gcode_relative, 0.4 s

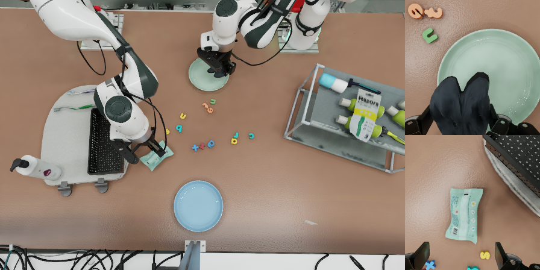R 612 -170 128, -1 5 -100, -69 -72 -2, 89. L 237 105 87, -1 0 -100, -70 -71 1, 74. Camera 882 21 1035, -33 0 -95, 0 100 1

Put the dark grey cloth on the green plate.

T1 G91 G1 X0.0 Y-0.5 Z-16.9 A0.1 B0.2 C0.2 S88.7
T2 G91 G1 X-9.2 Y-22.4 Z-12.6 A0.0 B0.0 C0.0 S33.8
